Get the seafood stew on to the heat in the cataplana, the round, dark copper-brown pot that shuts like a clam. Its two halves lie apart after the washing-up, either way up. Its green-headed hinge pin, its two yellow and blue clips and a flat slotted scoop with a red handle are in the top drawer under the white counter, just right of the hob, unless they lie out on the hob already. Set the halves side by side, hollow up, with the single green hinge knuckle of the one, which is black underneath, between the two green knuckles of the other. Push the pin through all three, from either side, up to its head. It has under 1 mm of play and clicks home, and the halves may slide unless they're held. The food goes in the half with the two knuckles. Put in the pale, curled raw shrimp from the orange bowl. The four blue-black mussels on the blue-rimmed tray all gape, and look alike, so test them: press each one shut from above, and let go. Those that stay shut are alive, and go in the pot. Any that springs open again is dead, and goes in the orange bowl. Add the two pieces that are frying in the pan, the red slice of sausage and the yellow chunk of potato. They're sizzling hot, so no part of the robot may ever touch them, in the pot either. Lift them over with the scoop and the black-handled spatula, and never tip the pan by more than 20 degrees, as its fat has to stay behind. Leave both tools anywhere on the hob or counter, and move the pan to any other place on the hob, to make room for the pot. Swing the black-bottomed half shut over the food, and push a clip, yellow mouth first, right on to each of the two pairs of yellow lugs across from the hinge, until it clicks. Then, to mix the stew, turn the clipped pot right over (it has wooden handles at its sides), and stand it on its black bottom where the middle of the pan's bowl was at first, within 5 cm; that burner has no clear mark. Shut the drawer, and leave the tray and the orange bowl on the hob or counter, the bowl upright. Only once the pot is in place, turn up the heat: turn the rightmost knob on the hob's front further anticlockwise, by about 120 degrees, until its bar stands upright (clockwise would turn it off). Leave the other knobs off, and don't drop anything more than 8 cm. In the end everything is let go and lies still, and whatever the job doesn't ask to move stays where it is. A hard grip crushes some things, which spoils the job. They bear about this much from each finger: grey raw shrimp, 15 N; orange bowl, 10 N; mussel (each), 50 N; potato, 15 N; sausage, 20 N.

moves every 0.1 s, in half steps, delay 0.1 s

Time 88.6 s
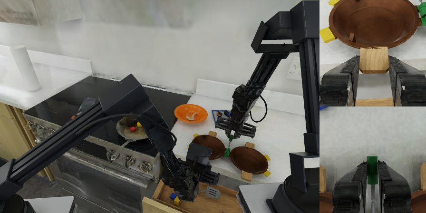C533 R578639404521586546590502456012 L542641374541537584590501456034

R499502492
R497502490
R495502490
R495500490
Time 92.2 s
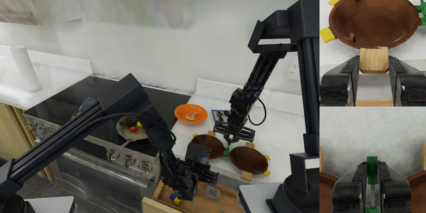C533 R574639398521585547590502457012 L541641375540536584590501456034

R495500484
R495500482
R493500481
R495500480
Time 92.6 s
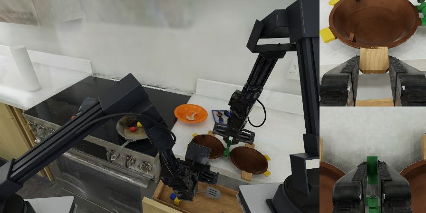C533 R573639395521585548590502457012 L541641375540536584590501456034

R495500482
R493502479
R491502481
R493502483
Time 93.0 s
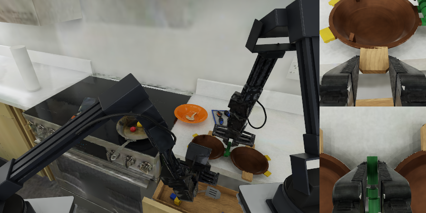C533 R573639393522585548590502456012 L541641374541536584590501456034

R491502483
R495504488
R495502490
R495504490
